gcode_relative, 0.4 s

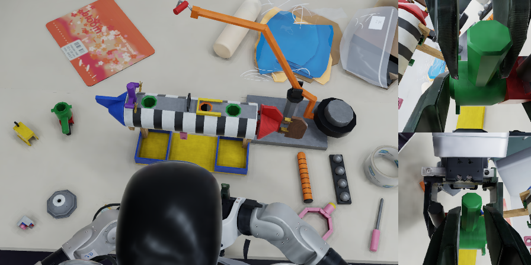R 179 -3 125, 28 89 -35, 57 13 81, 19. L 210 -13 96, 47 -86 -19, -57 -14 -81, 56. Camera -101 -28 893, 50 1 -87, 3 -100 0

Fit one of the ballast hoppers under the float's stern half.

T1 G91 G1 X-0.3 Y0.1 Z-0.1 A0.0 B0.0 C-0.3 S8.9
T2 G91 G1 X0.0 Y0.0 Z0.0 A0.0 B0.0 C0.0 S49.4
